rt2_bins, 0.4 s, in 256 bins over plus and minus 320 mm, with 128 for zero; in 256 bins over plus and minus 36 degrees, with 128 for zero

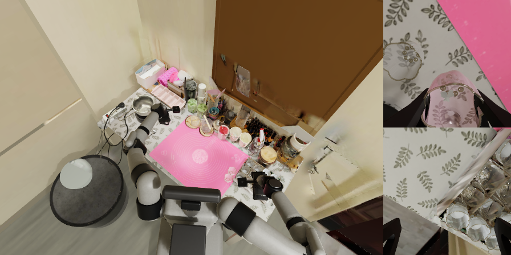R 160 -313 184, -1 1 -100, 100 1 -1, 90. L 590 198 93, 6 -18 -98, -95 -31 0, 42. Camera -189 -3 1305, 52 3 -85, 7 -100 1

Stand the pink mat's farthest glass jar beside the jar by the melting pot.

0 128 128 128 128 128 128 2 129 143 124 127 130 149 169
